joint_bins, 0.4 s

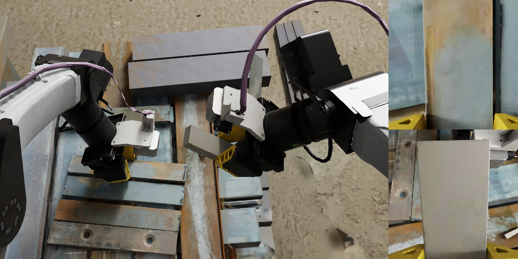R joints 21 100 82 -47 -41 -53, 333 -32 185, 5 73 -68, 100 -9 -2, 32. L joints -10 131 98 -65 24 83, 383 143 19, -19 -37 -91, -98 7 17, 41. Camera 48 9 735, 50 1 -86, 1 -100 0

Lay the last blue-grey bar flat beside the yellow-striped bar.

128 128 128 128 128 128 0 130 124 151 104 130 127 179
